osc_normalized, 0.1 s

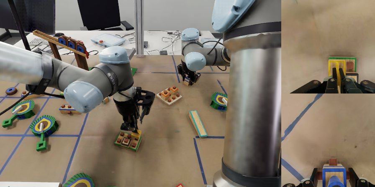R 676 -295 21, 17 -19 -97, -76 -65 0, 54. L 294 0 79, -6 -16 -99, -96 29 1, 6. Camera -67 -31 587, 74 2 -67, 2 -100 -1

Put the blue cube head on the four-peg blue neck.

[-0.003, 0.000, 0.024, 0.000, 0.000, 0.000, 0.68, 0.000, 0.000, 0.000, 0.000, 0.000, 0.000, 1.00]
